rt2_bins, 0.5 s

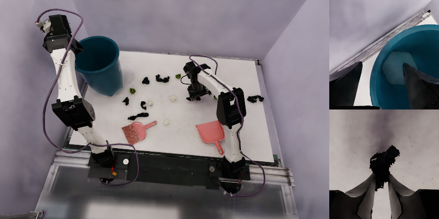R 394 -113 51, 12 -23 -97, -93 -38 -2, 18. L 412 514 320, 49 62 -62, 82 -57 8, 66. Camera -161 19 947, 46 3 -89, 8 -100 1

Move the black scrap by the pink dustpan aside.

0 128 128 121 128 128 128 206 128 128 128 128 128 128 54
